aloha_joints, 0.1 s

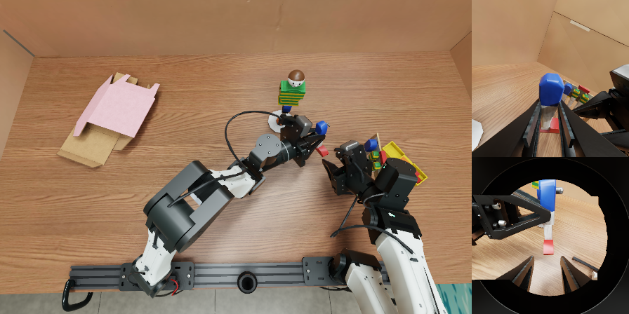R joints -14 54 22 -7 -31 -26, 285 -238 121, 78 32 -53, 41 -91 6, 43. L joints -46 123 61 60 19 -21, 346 -198 153, 41 -91 -2, -85 -39 36, 25. Camera 55 32 784, 35 -1 -94, -3 -100 0
[-0.802, 2.152, 1.061, 1.056, 0.329, -0.365, 0.27, -0.253, 0.942, 0.379, -0.123, -0.538, -0.462, 0.46]

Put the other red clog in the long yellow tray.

[-0.802, 2.152, 1.061, 1.056, 0.329, -0.365, 0.19, -0.260, 1.040, 0.418, -0.069, -0.582, -0.474, 0.45]
